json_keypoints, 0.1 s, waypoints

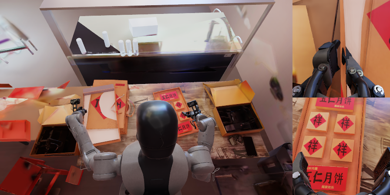R 455 -339 200, 79 25 -56, 31 -95 1, 121. L 532 543 158, 71 8 -70, 13 -99 2, 2. Camera -172 44 1396, 54 -3 -84, -6 -100 0
{"right": {"points": [359.9, -369.1, 266.8, 433.1, -272.3, 198.7, 476.4, -406.1, 200.3]}, "left": {"points": [446.6, 533.9, 241.4, 533.6, 532.2, 158.1, 530.8, 554.2, 157.6]}}

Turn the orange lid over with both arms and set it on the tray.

{"right": {"points": [348.5, -368.6, 221.7, 397.2, -240.7, 197.3, 474.6, -353.6, 165.0]}, "left": {"points": [484.2, 464.7, 242.4, 566.1, 492.3, 158.6, 557.3, 510.2, 158.3]}}
